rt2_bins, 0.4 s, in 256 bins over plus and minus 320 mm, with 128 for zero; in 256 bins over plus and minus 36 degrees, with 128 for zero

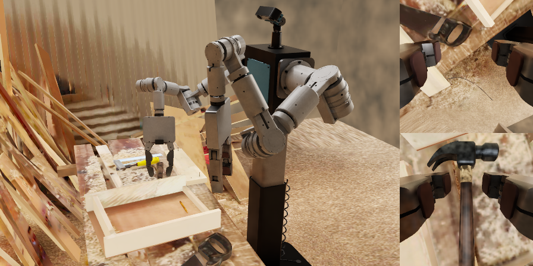R 515 -133 41, 13 41 -90, 96 -29 1, 69. L 437 441 266, -9 -2 -100, -66 -75 7, 102. Camera 948 1614 908, -32 -88 -34, -94 34 0

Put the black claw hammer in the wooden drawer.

0 128 129 126 129 128 127 97 128 128 128 128 128 128 0
